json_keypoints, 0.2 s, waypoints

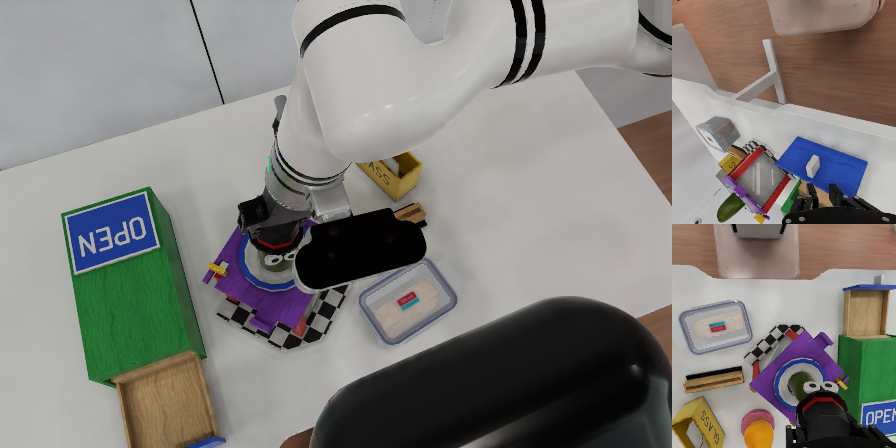R 343 29 252, 22 16 -96, 3 98 17, 47. L 137 286 99, 57 -59 -57, 23 78 -58, 21. Camera 99 56 767, 38 -15 -91, -36 -93 0
{"right": {"points": [316.6, 9.8, 366.9, 342.6, -3.4, 245.8, 344.3, 62.4, 257.5]}, "left": {"points": [69.1, 357.5, 167.3, 141.7, 302.2, 86.7, 132.5, 270.5, 110.5]}}

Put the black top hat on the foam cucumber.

{"right": {"points": [311.0, 33.6, 367.5, 349.2, 27.9, 253.3, 348.0, 50.5, 254.1]}, "left": {"points": [69.2, 357.6, 167.3, 141.8, 302.3, 86.7, 132.5, 270.6, 110.4]}}
